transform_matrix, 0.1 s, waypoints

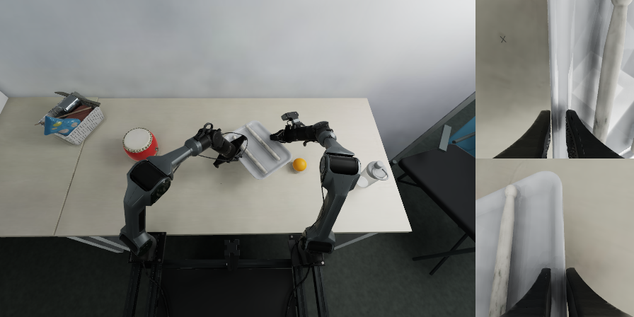R 448 -192 100, 31 68 -66, 50 -71 -50, 13. L 342 -33 108, 14 -45 -88, 56 -70 45, 11. Camera -138 -23 999, 47 -1 -88, 1 -100 2
right matrix: 0.811 0.498 0.307 0.448 0.177 -0.709 0.682 -0.192 0.558 -0.499 -0.663 0.100; gripper: 0.013
left matrix: 0.819 0.556 0.142 0.342 0.554 -0.700 -0.450 -0.033 -0.151 0.447 -0.881 0.108; gripper: 0.011

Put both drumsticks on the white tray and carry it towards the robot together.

right matrix: 0.767 0.541 0.345 0.429 0.188 -0.703 0.686 -0.167 0.614 -0.461 -0.641 0.120; gripper: 0.000
left matrix: 0.832 0.524 0.179 0.323 0.541 -0.700 -0.465 -0.010 -0.119 0.484 -0.867 0.122; gripper: 0.000
